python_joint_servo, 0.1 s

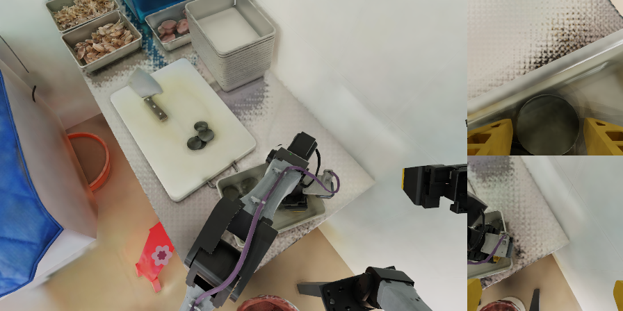R joints -21 58 98 -90 -5 -11, 176 -279 357, 63 -14 -76, -15 -99 5, 93. L joints -47 127 94 -45 20 58, 274 -151 16, -12 -38 -92, -96 29 1, 48. Camera 93 85 750, 43 -10 -90, -22 -97 0
right.servo_j([-0.361, 1.015, 1.706, -1.565, -0.093, -0.192])
right.gripper.move(0.093)
left.servo_j([-0.825, 2.219, 1.641, -0.779, 0.354, 1.005])
left.gripper.move(0.048)

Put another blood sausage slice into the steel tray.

left.servo_j([-0.824, 2.084, 1.635, -0.778, 0.358, 1.005])
